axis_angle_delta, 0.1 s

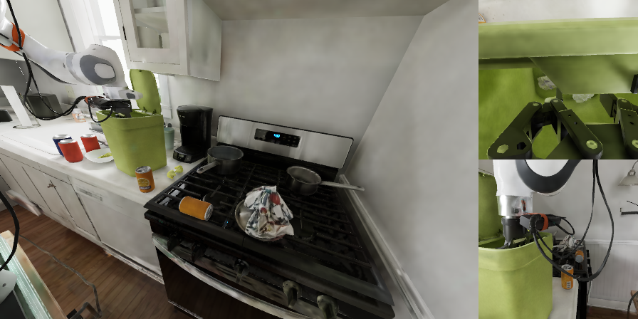R 512 179 181, 7 0 -100, 5 100 1, 54. Camera 139 -589 438, 82 37 -44, 46 -88 10

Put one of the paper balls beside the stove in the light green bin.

position: -0.1 0.0 0.3; rotation: -0.01 0.92 0.39 0.2; gripper: 5.3
